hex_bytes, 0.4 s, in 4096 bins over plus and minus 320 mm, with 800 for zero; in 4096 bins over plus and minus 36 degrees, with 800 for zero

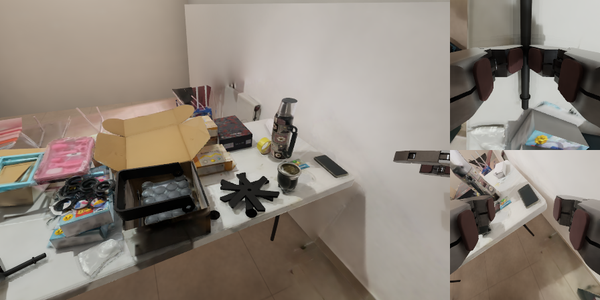R 633 419 573, -22 56 80, 91 41 -4, 101. L -629 648 306, 0 100 1, -62 -1 79, 16. Base. Camera 1364, 1 55 83, 100 -2 0

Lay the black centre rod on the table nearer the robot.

80080080080080080000086F6E183581D80AA18D9580080080D
